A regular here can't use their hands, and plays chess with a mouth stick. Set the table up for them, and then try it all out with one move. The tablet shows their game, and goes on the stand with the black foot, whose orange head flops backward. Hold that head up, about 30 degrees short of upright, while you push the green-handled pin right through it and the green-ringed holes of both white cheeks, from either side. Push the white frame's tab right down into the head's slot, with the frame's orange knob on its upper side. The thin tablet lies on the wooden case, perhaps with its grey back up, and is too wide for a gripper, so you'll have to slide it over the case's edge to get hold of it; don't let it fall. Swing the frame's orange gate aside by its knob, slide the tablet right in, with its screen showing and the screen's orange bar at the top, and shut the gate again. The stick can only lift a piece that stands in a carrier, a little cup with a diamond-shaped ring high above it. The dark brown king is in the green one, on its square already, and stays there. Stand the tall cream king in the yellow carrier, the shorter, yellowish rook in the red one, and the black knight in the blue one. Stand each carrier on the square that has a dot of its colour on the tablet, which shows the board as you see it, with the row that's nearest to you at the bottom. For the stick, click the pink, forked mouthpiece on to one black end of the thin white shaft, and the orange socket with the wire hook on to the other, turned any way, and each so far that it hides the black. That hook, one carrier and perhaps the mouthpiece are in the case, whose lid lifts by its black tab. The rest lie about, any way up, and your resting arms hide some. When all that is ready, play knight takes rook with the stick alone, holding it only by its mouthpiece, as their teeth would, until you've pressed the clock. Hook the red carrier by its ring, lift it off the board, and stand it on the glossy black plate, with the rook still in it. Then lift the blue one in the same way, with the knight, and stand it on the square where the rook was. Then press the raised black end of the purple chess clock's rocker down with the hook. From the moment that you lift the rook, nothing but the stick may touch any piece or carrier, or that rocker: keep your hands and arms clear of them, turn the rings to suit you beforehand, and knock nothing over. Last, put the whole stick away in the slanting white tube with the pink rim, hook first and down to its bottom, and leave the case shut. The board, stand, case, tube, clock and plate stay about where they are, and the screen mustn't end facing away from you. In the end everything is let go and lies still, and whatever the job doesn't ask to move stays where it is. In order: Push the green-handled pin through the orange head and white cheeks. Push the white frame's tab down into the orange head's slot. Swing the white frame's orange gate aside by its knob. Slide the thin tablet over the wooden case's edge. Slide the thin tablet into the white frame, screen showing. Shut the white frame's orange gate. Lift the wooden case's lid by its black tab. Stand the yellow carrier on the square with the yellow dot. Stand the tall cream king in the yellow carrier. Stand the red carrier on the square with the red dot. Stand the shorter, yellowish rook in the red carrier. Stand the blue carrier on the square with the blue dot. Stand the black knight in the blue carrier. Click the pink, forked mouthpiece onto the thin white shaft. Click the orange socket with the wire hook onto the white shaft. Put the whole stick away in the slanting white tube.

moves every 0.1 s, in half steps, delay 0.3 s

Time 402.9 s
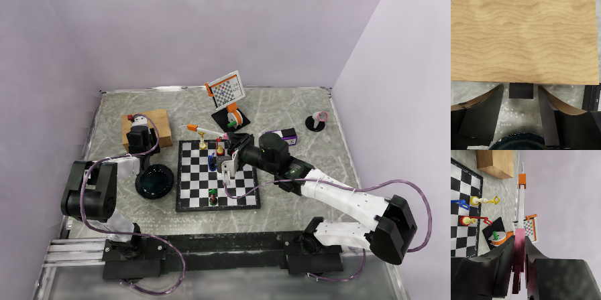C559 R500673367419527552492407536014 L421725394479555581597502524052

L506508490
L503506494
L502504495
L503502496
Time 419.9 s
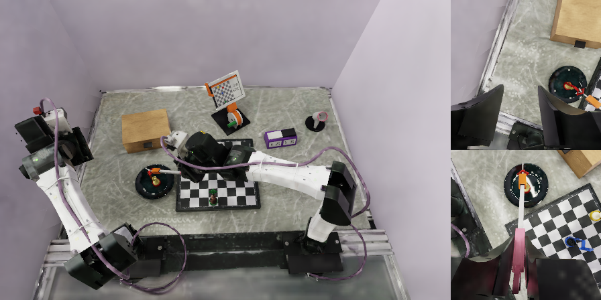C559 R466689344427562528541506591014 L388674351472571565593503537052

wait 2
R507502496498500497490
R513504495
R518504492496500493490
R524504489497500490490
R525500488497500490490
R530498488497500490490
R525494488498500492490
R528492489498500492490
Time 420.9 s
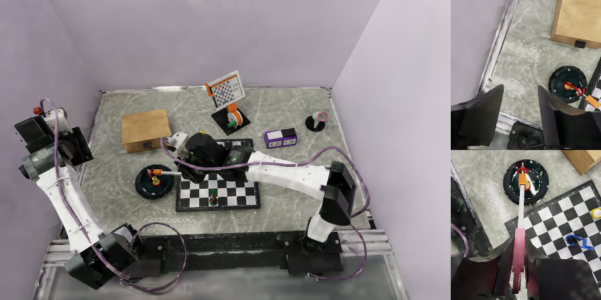C559 R466690344428564528541506591014 L388674351472571565593503537052

R530490488498500492490
R526486490497500495490
R522484490
R520482491
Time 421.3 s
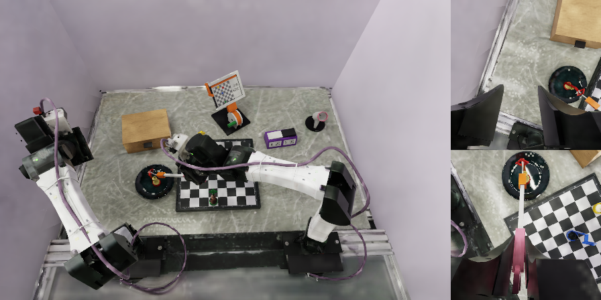C559 R468692343431567527541506591014 L388674351472571565593503537052

R518480492
R518480492
R518480492
R517480493
R511482496
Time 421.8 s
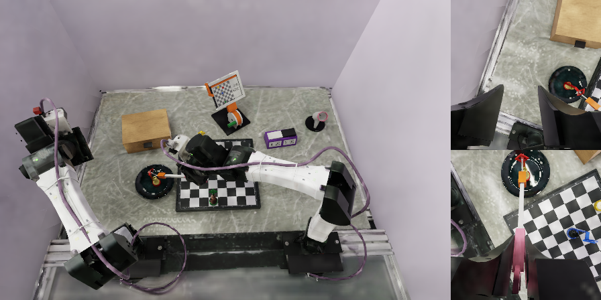C559 R469693342432568526541506591014 L388674351472571565593503537052

R503486498
R498492501
R495494503
R495494503
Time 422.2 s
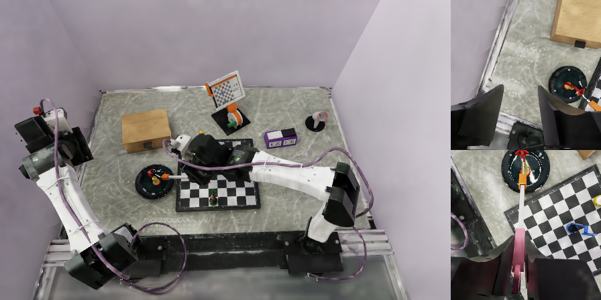C559 R472691341433570526542506591014 L388674351472571565593503537052

R495494503
R495494503
R495494503
R495494503
R495494503
R495494503
R495494503
R510498501502500503490
R524502498504500507490
R539494492506500506490
R551490485
R556476485
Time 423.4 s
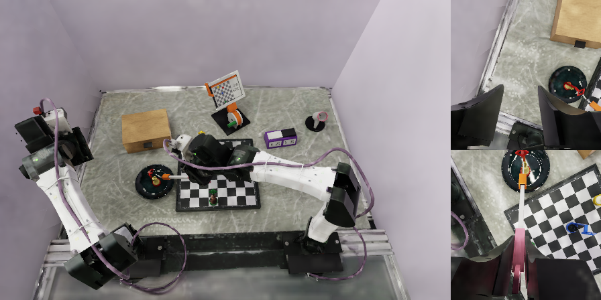C559 R472691341433570526542506591014 L388674351472571565593503537052

R562472488
R585496492497504490490
R604518497495508487490
R609538499495510482490
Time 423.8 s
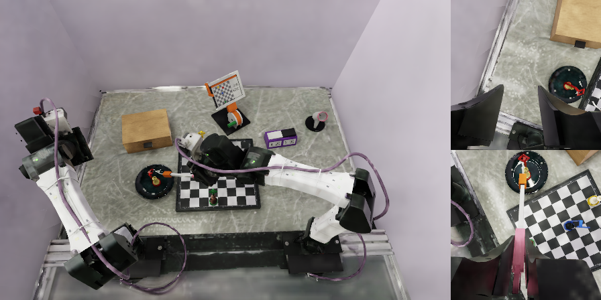C559 R477683339428563528541506591014 L388674351472571565593503537052

R613546497495510482490
R608546497493510483490
R609548499493510483490
R610546501493510483490
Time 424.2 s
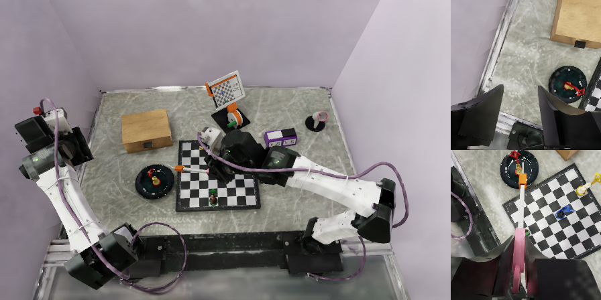C559 R489678340428561533546507589014 L388674351472571565593503537052

R606546498493510483490
R605548496493508483490
R605550495493508483490
R605550495493506483490
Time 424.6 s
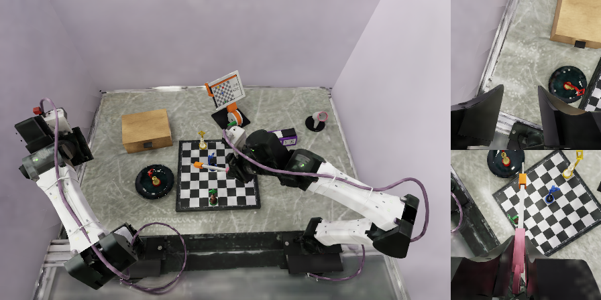C559 R504678341431561539553507584014 L388674351472571565593503537052

R604550493490506483490
R572550490490500483490
R545572495489496483490
R523590501487494484490
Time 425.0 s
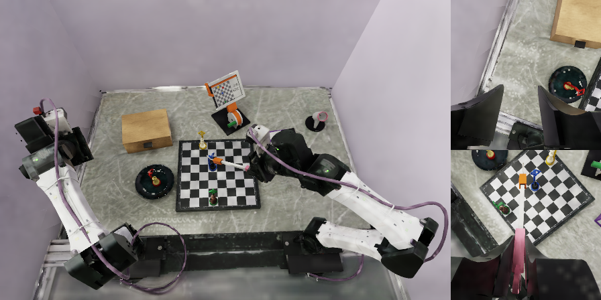C559 R520678343435560545561506579014 L388674351472571565593503537052

R514592504487494484490
R498568513490496487490
R478542514495494491490
R470538516495492491490
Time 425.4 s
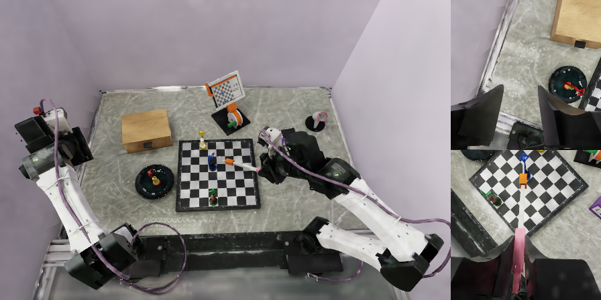C559 R527683343438564546563506577014 L388674351472571565593503537052

R473540513493494492490
R477532513495496491490
R482524512495496491490
R482520512495498491490
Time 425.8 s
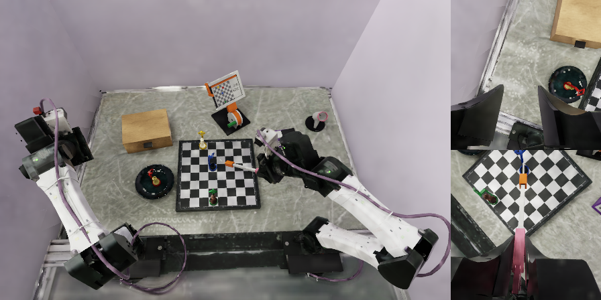C559 R526687345439566544563507577014 L388674351472571565593503537052

R481514515495498491490
R482508512496498493490
R485508510497500495490
R492512507497500495490
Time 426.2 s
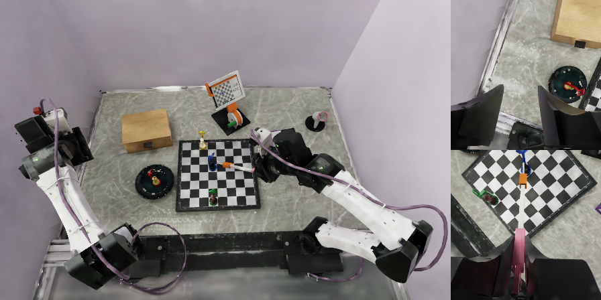C559 R524689346440568542562507578014 L388674351472571565593503537052

R496516505497500495490
R496514505497500495490
R496516505497500495490
R496514505
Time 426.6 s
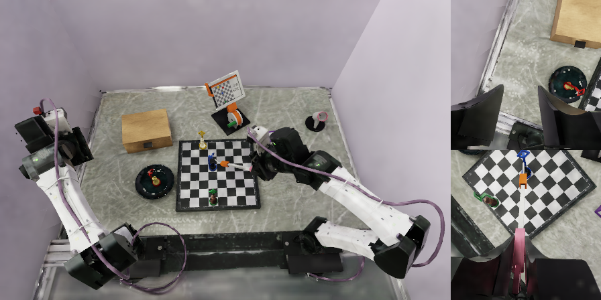C559 R522688347440568542562506578014 L388674351472571565593503537052

R497508502
hold
hold
hold
hold
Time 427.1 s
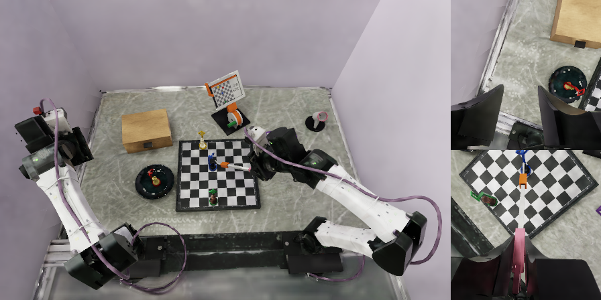C559 R522690348441570541562506578014 L388674351472571565593503537052

R497496504501500502490
R494492506503500505490
R491488509506500506490
R490486510506500506490
R490486510507500508490
R488486511507500508490
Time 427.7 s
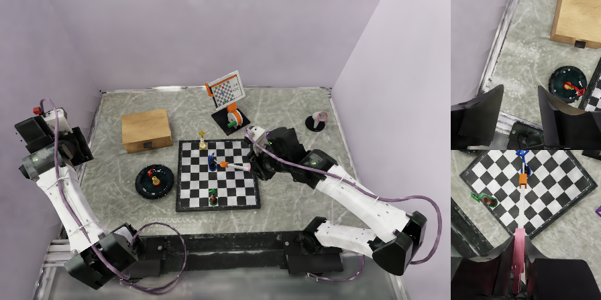C559 R521689348441569542562506578014 L388674351472571565593503537052

R488484511507500508490
R488486511507498508490
R490490508506498506490
R493492504
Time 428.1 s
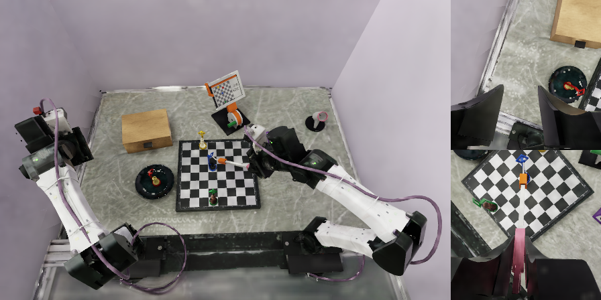C559 R520688350439566544562505579014 L388674351472571565593503537052

R497496502
hold
hold
hold
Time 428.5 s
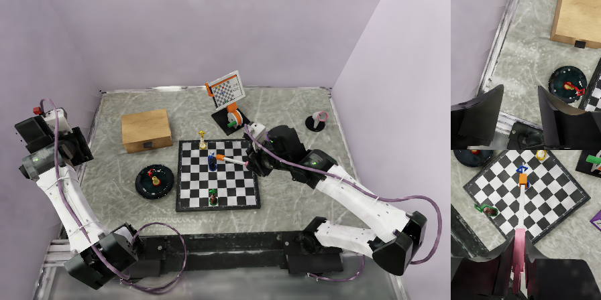C559 R518686351437563545562505579014 L388674351472571565593503537052

R496492500
R493486499500498504490
R493472499
R494464501
R503464517499508503490
R512476530496518500490
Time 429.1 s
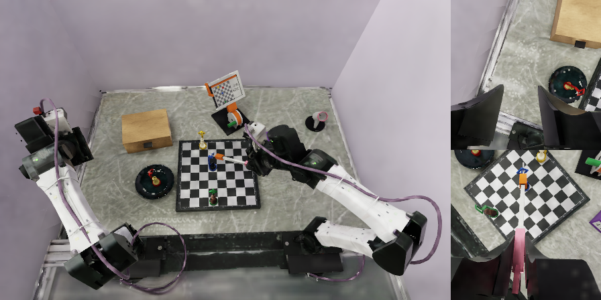C559 R518685351437563546561504579014 L388674351472571565593503537052

R522496543494526497490
R526506547493528495490
R527510544494528497490
R523510538496524497490
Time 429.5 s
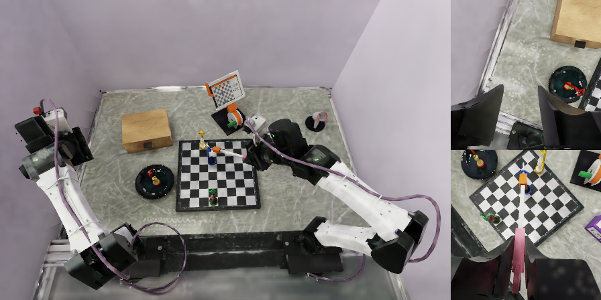C559 R516679354435559548562505578014 L388674351472571565593503537052

R518510529497520499490
R515510526498516501490
R512510525498514501490
R509514520500512500490
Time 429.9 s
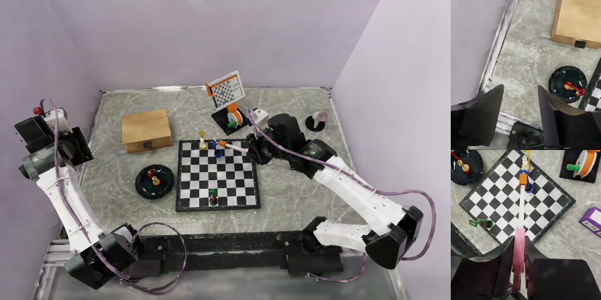C559 R519680359442562553571505570014 L388674351472571565593503537052

R506520515500508500490
R506524510500506500490
R509526509497506499490
R509528504496506497490
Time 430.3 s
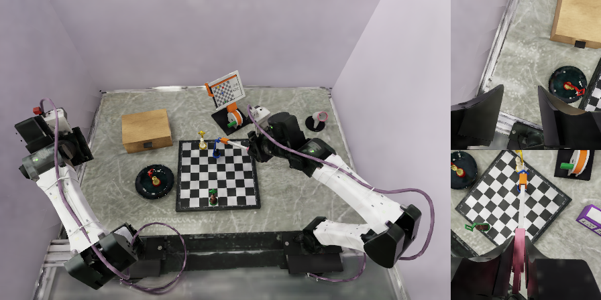C559 R520681362444562556574505567014 L388674351472571565593503537052

R509522504496506497490
R509520504497506499490
R511522503496506497490
R511522503496504497490
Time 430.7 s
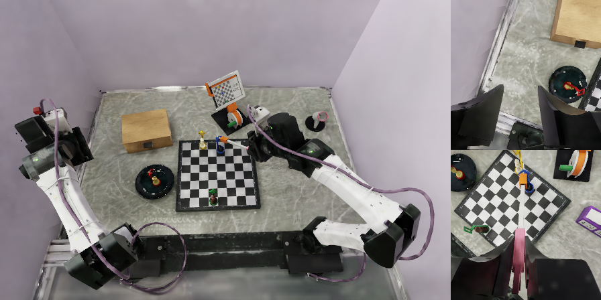C559 R520681363444560557574505567014 L388674351472571565593503537052

R510518501
R507510501
R503504501
hold
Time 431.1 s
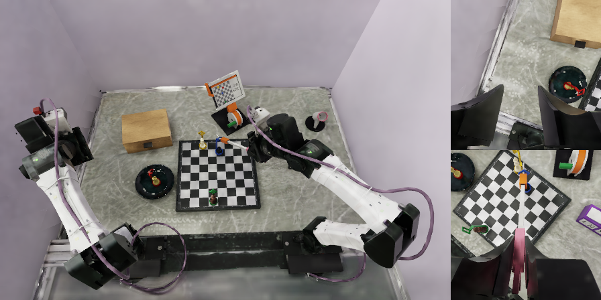C559 R520683363445561557575505566014 L388674351472571565593503537052

hold
hold
hold
hold
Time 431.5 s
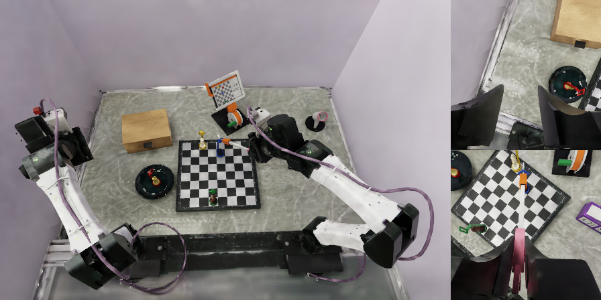C559 R521684363446562557576505565014 L388674351472571565593503537052

hold
hold
hold
hold
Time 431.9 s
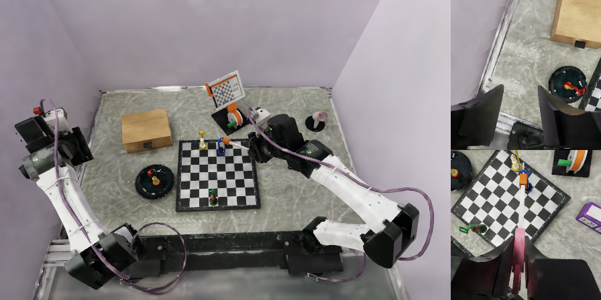C559 R521684363446562557576505565014 L388674351472571565593503537052

hold
hold
hold
hold
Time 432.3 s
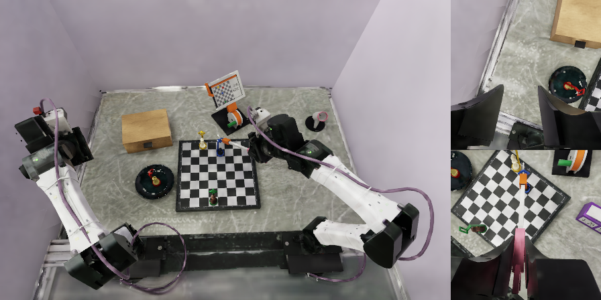C559 R521684363446562557576505565014 L388674351472571565593503537052

hold
hold
R498504501
R497508504499500498490
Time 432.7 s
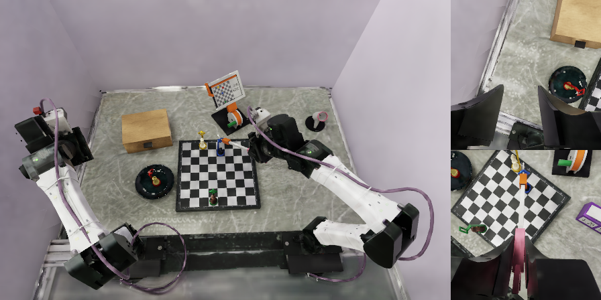C559 R521684363446562557576505565014 L388674351472571565593503537052

R496512505
R495514507496500497490
R497514506
R497514506
R497508504
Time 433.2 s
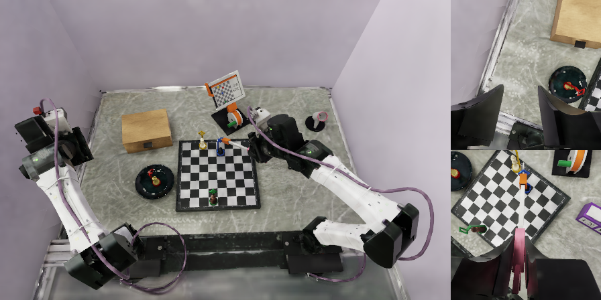C559 R521684363446562557576505565014 L388674351472571565593503537052

R498506501
R498506501
R498506501
R498506501
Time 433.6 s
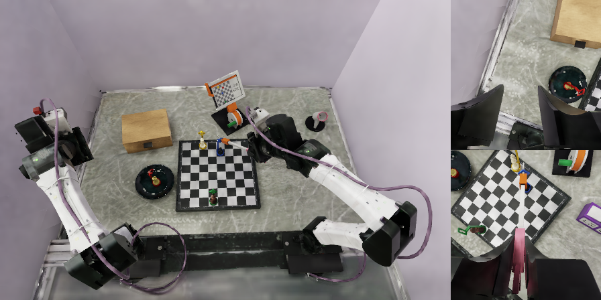C559 R520685364446562557576506565014 L388674351472571565593503537052

R500504500
hold
hold
hold
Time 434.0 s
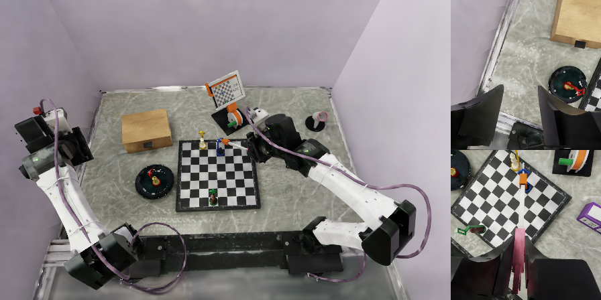C559 R520686364447563556576506565014 L388674351472571565593503537052

R504500495499500498490
R509502491496500497490
R513504486
R515504482495500496490
R518506479494500494490
R520506475493500495490
R517502477495500496490
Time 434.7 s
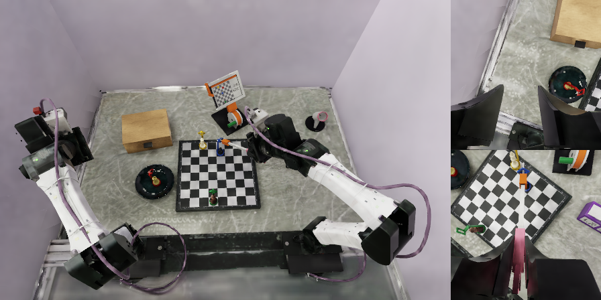C559 R520686364447564556576506565014 L388674351472571565593503537052

R519500476495500496490
R520500475495500496490
R518502479495500496490
R515500482
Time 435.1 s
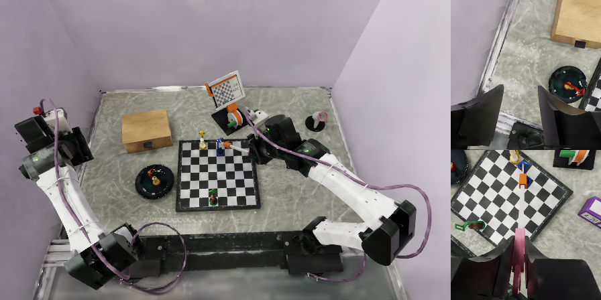C559 R522687362448566555576506565014 L388674351472571565593503537052

R512500484
R511500487
R509498488
R509498488
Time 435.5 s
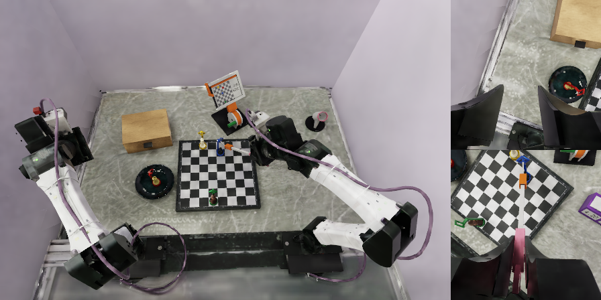C559 R523688361449567554576506565014 L388674351472571565593503537052

R508498489
R505498493
R503502496
R502504499
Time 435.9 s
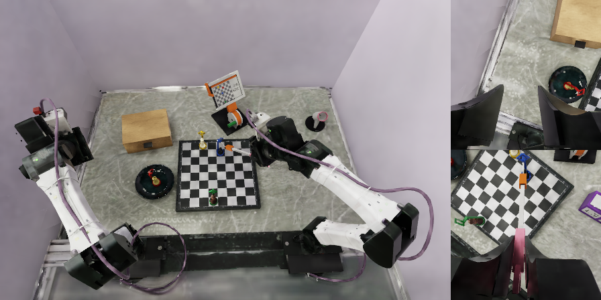C559 R523687360449568553576506565014 L388674351472571565593503537052

hold
hold
hold
R507504487
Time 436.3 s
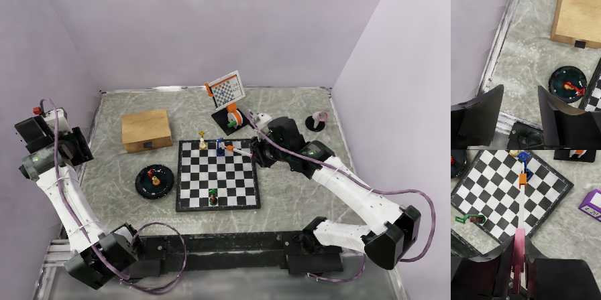C559 R524687359450568553576506565014 L388674351472571565593503537052

R516506475503500501490
R527494467
R535478464504502503490
R540458473503508501490
R547452481500514500490
R556464506495528498490
R563470527495540498490
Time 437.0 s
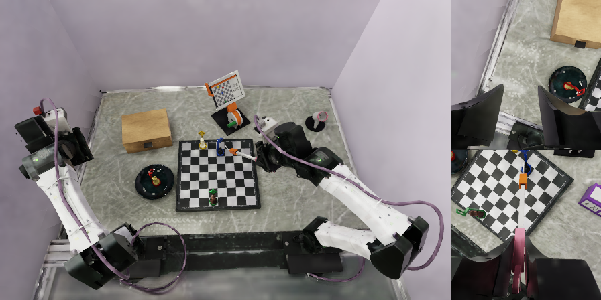C559 R528686355449566554576506565014 L388674351472571565593503537052

R567482543493548499490
R567490547492552498490
R565492551492554498490
R564492554495554498490
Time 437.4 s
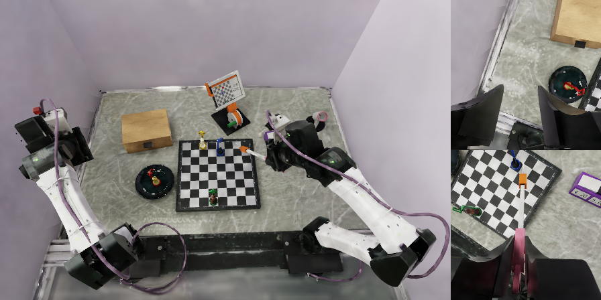C559 R536682355456568559583506555014 L388674351472571565593503537052

R566492553495554498490
R569490553497556499490
R567488554497556499490
R568488556497556499490
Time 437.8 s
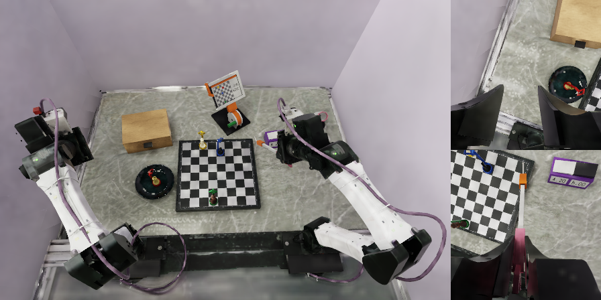C559 R546683361473572564594507532014 L388674351472571565593503537052

R568490556497556499490
R569490558499556498490
R548490542501542497490
R538498540501532497490
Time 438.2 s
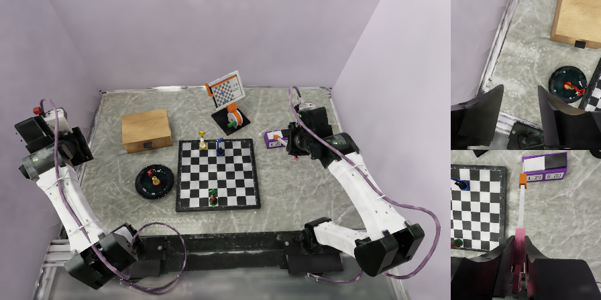C559 R557684369491574566600506507014 L388674351472571565593503537052

R531506540503526498490
R530508543503524498490
R527506544506520499490
R519506542506516499490
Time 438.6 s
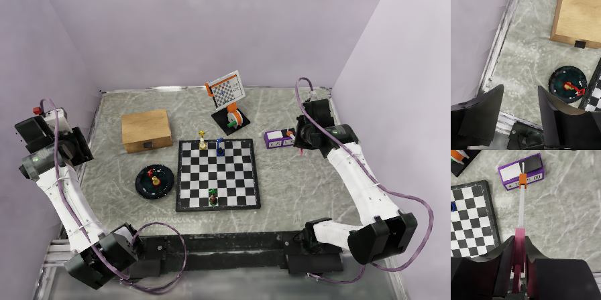C559 R564686374504576565599505487014 L388674351472571565593503537052

R512506539506510499490
R508510535506508499490
R507512533506506499490
R508514530506506499490
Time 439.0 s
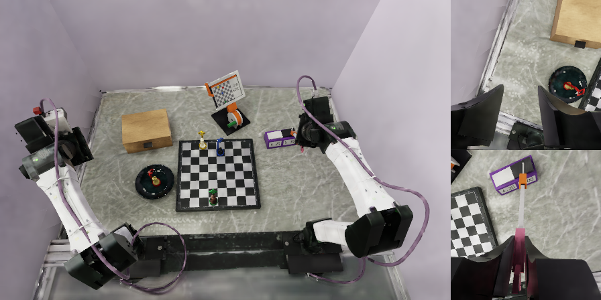C559 R567688377509577564598505481014 L388674351472571565593503537052

R507518528503504498490
R507520526
R505514522
R504512516
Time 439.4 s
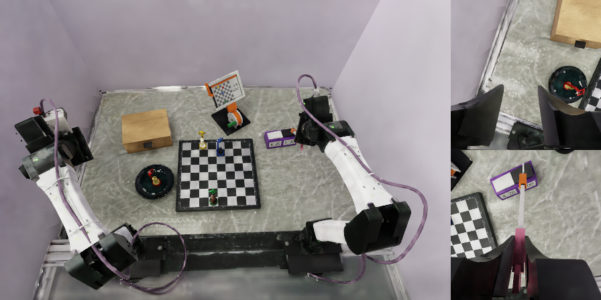C559 R568689380509576565598506479014 L388674351472571565593503537052

R503508514
R502508512
R502508512
R502508512
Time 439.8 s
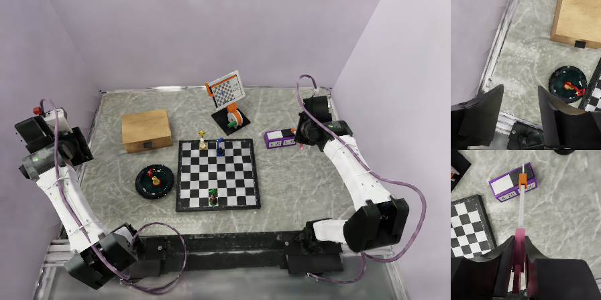C559 R568690381510575565598506479014 L388674351472571565593503537052

R503506510
R504506507
R505500504
R504500503
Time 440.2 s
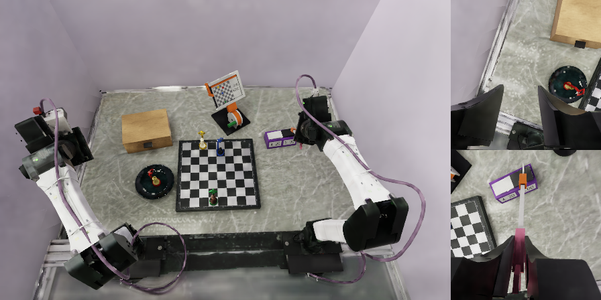C559 R568691382510575565598506479014 L388674351472571565593503537052

hold
hold
hold
hold
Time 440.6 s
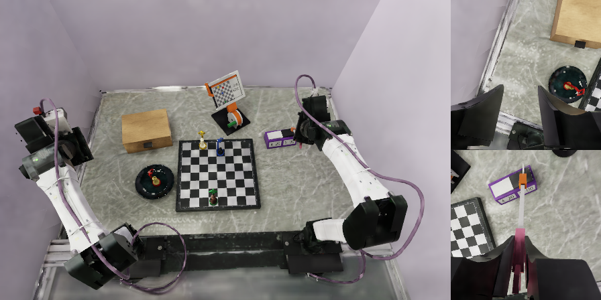C559 R568691383511575565597505478014 L388674351472571565593503537052

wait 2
R496510497
R493520495
R492530493
R493532495
R496524500
R497516504505500502490
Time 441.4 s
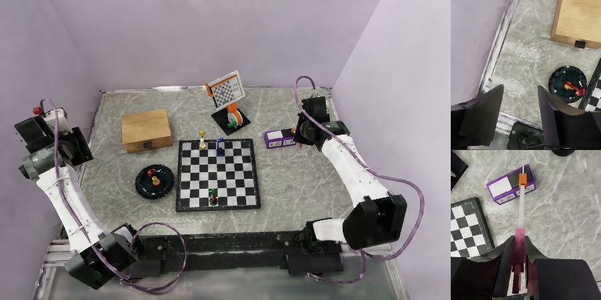C559 R569693382512575565597504478014 L388674351472571565593503537052

R496506505506500503490
R495504503505500502490
R497506502
R498506501
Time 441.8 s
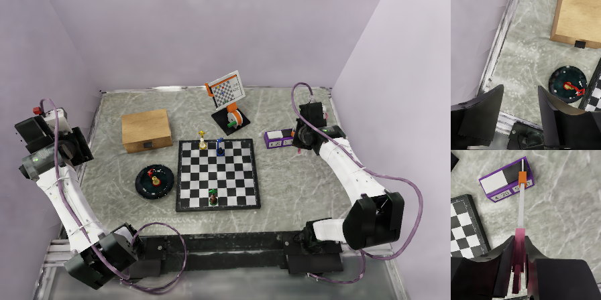C559 R569699382512576563597503477014 L388674351472571565593503537052

R497510499
R497510499
R498512497
R497510495
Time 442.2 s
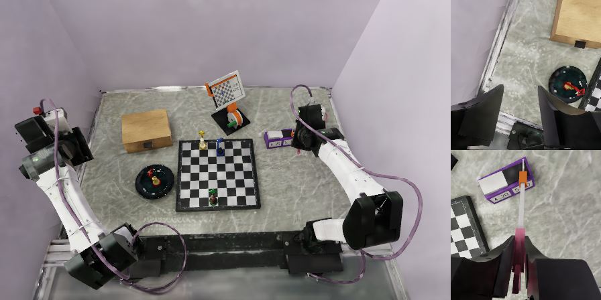C559 R569701382513575564597503477014 L388674351472571565593503537052

R497508490
R496506489
R496506489
R495506487
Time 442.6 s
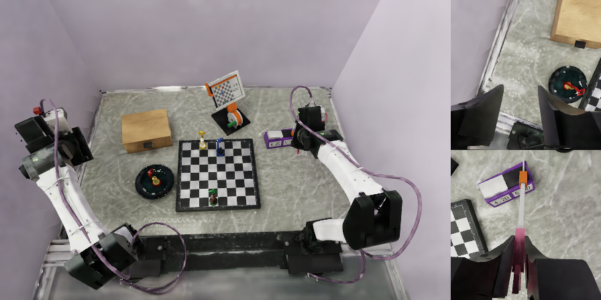C559 R569702384513574566597504477014 L388674351472571565593503537052

R495506487
R496506489
R496504489
R496504489
R496504489
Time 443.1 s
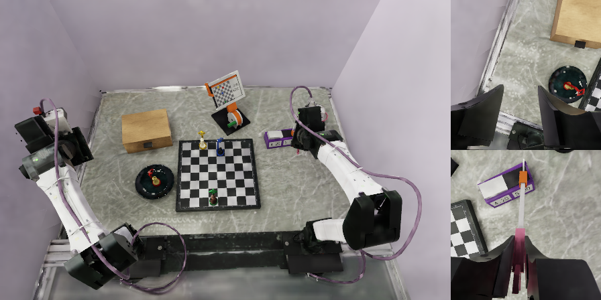C559 R569702384513574566597504477014 L388674351472571565593503537052

R496504489
R497504490
R498504492
R499504494
